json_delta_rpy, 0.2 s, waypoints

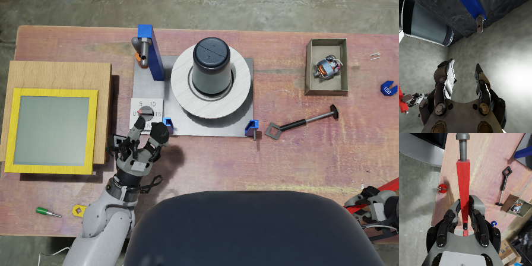R 180 -334 183, 2 35 -93, 92 36 16, 17. L 346 132 261, 87 -39 31, 7 71 70, 43. Camera 188 23 1067, 17 0 -98, 3 -100 0

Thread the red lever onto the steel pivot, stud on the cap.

{"right": {"position": {"x": -1.4, "y": -4.0, "z": 22.6}, "rotation": {"roll": 3.0, "pitch": 0.0, "yaw": 0.0}, "grip": 0.00}, "left": {"position": {"x": 7.1, "y": -4.6, "z": 3.1}, "rotation": {"roll": -0.3, "pitch": -0.4, "yaw": 0.0}, "grip": 0.37}}
